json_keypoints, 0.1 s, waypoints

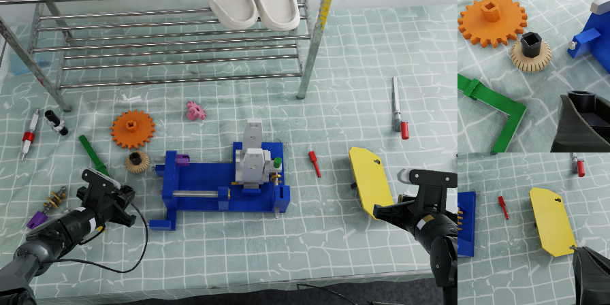R 201 -333 210, 60 -13 -79, -18 -98 3, 0. L 299 228 56, 62 -40 -68, -53 -85 1, 22. Camera -8 -1 899, 43 -1 -90, -5 -100 -1
{"right": {"points": [129.0, -317.6, 305.0, 203.0, -323.4, 210.1, 199.5, -343.1, 210.7]}, "left": {"points": [224.5, 275.8, 137.4, 287.6, 210.6, 56.0, 309.8, 245.9, 55.7]}}

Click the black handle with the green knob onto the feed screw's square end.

{"right": {"points": [129.3, -319.4, 305.6, 202.5, -323.6, 210.1, 199.2, -343.3, 210.5]}, "left": {"points": [222.3, 214.6, 203.4, 302.0, 168.7, 125.7, 310.4, 186.9, 126.1]}}
